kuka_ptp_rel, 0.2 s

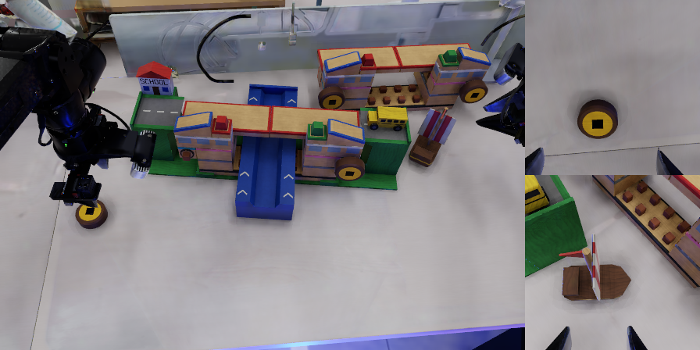R joints -25 136 135 -77 -45 -77, 503 -401 143, 39 57 -72, 83 -55 1, 31. L joints -10 115 109 -83 0 83, 381 241 126, -3 0 -100, -100 3 3, 71. Camera -2 0 710, 56 -2 -83, -2 -100 1

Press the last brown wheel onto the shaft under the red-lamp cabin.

R: PTP_REL {A1 0.10, A2 -0.01, A3 -0.29, A4 0.68, A5 0.06, A6 0.33}
R: GRIP(31.8)
L: PTP_REL {A1 -1.48, A2 1.38, A3 -5.00, A4 5.11, A5 -10.21, A6 -1.99}
L: GRIP(72.2)
